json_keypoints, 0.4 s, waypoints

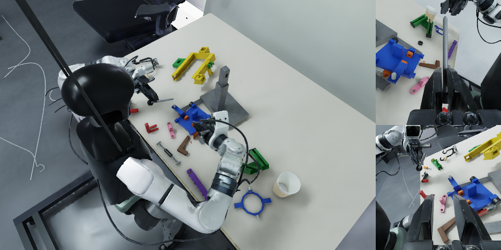R 252 -74 181, 9 96 -28, 92 -19 -35, 22. L 212 111 164, 12 -95 -29, -88 -24 40, 6. Camera -35 -357 824, 34 40 -85, 76 -65 0
{"right": {"points": [241.4, -188.6, 214.7, 232.7, -70.1, 188.3, 271.0, -77.9, 173.4]}, "left": {"points": [197.5, 224.6, 198.5, 200.5, 107.6, 168.8, 223.5, 113.7, 158.4]}}

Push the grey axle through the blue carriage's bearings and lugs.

{"right": {"points": [269.2, -94.0, 188.2, 220.1, 17.3, 185.4, 257.0, 25.9, 171.5]}, "left": {"points": [196.5, 222.2, 201.8, 200.8, 105.3, 173.2, 218.6, 109.6, 165.3]}}
